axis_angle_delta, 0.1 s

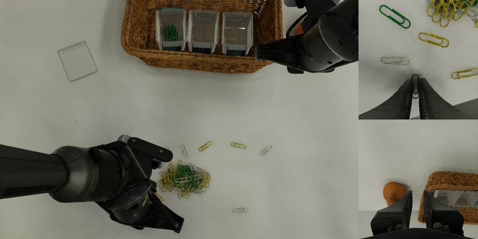R 362 -196 148, 36 -1 -93, 1 100 0, 16. L 148 75 17, 0 1 -100, -40 -92 0, 6. Camera -8 -1 724, 43 0 -91, -2 -100 -1

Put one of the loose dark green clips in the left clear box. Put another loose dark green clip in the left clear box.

right position: 0.0 0.0 0.0; gripper: 1.6
left position: 0.8 -0.1 2.7; rotation: -0.52 -0.19 0.83 0.5; gripper: 0.0
